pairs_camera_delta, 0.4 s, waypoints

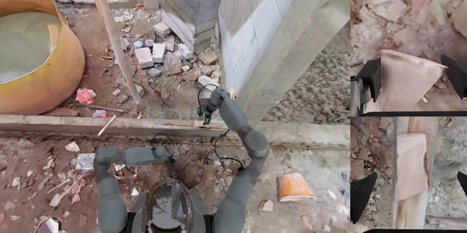R 193 17 1307, -19 43 88, -5 -90 43, 92. L -7 321 1467, 30 26 92, 40 84 -37, 64. Camera 1577, 1 -43 -90

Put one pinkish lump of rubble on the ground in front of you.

R: position x=+0 y=+1 z=+1 rotation rx=-0.2 ry=+0.0 rz=-0.1 | L: position x=+8 y=+13 z=+9 rotation rx=-0.2 ry=+0.0 rz=+0.1 grip=-41
